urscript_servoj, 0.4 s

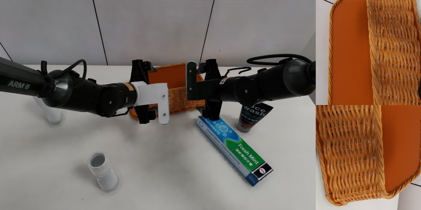R joints 21 106 -48 1 -10 -82, 409 -141 114, 67 28 -69, 70 8 71, 100. L joints -42 113 -56 -18 -18 76, 391 -5 135, 69 -48 -55, -66 -10 -74, 100. Camera -8 -8 531, 65 -1 -76, 0 -100 1
servoj([0.3674, 1.8452, -0.8301, 0.0216, -0.1808, -1.4375]) # right
rq_move(1) # right
servoj([-0.7362, 1.9775, -0.9843, -0.3072, -0.3102, 1.3271]) # left
rq_move(0) # left

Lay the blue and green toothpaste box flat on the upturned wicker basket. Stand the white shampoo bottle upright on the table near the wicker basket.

servoj([0.3802, 1.6954, -0.8591, 0.1403, -0.0042, -1.5577]) # right
rq_move(0) # right
servoj([-0.7345, 1.8713, -1.0005, -0.5884, -0.1488, 1.6137]) # left
